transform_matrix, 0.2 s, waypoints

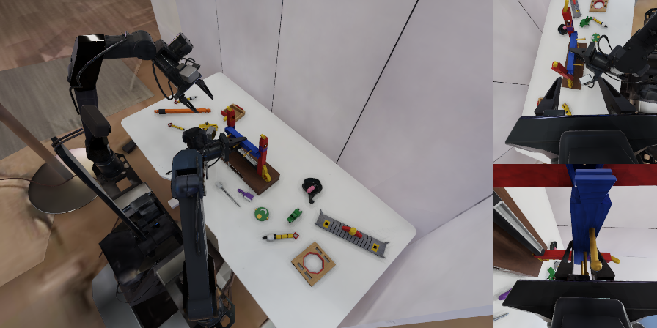R 411 -6 171, 96 -28 -6, 6 -1 100, 26. L 349 124 301, 25 -70 -67, -97 -18 -17, 69. Camera 30 -471 900, 37 43 -82, 76 -65 0
right matrix: 0.278 0.061 0.959 0.411 0.961 -0.009 -0.278 -0.006 -0.008 0.998 -0.061 0.171; gripper: 0.026
left matrix: -0.001 -0.968 0.252 0.349 -0.691 -0.182 -0.699 0.124 0.723 -0.175 -0.669 0.301; gripper: 0.069

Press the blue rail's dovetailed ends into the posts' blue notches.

right matrix: 0.268 0.066 0.961 0.406 0.963 0.004 -0.269 -0.003 -0.021 0.998 -0.062 0.171; gripper: 0.000
left gripper: 0.070
